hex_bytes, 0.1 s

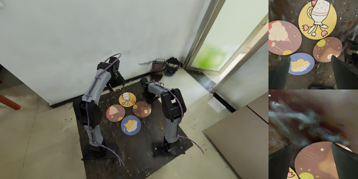R 130 785 501, 31 91 28, 53 8 -84, 72. L -116 608 489, 0 93 36, 83 -20 52, 76. Camera 827, 0 79 62, 100 -1 0

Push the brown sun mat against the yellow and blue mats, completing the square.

83B85C6F180073B76A2C980080080080080080020A
